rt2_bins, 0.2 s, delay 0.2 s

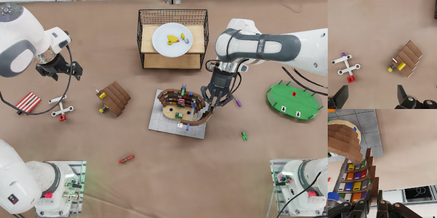R 255 -142 181, -68 20 -70, -31 -95 3, 12. L 359 415 278, 0 1 -100, 1 -100 -1, 78. Camera -41 28 1065, 32 2 -95, -1 -100 -3

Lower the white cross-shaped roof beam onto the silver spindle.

0 128 128 128 128 127 127 254 128 128 128 128 128 128 17
